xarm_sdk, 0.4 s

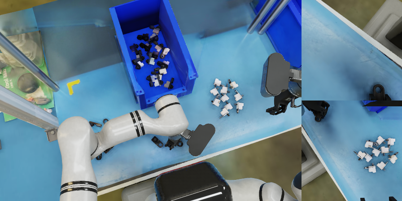R 216 -348 192, 0 0 -100, 86 -51 0, 46. L 208 -65 15, -13 -10 -99, -59 81 0, 19. Camera 134 53 908, 26 -8 -96, -30 -95 0
right.set_servo_cartesian([215.7, -347.9, 192.2, -180.0, 0.0, 59.1])
right.set_gripper_position(637)
left.set_servo_cartesian([207.6, -64.5, 15.3, -179.7, -9.4, -143.8])
left.set_gripper_position(262)

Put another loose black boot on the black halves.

right.set_servo_cartesian([215.9, -347.8, 192.3, -180.0, 0.1, 59.0])
right.set_gripper_position(623)
left.set_servo_cartesian([210.0, -61.9, 35.9, -179.7, -9.4, -143.8])
left.set_gripper_position(0)
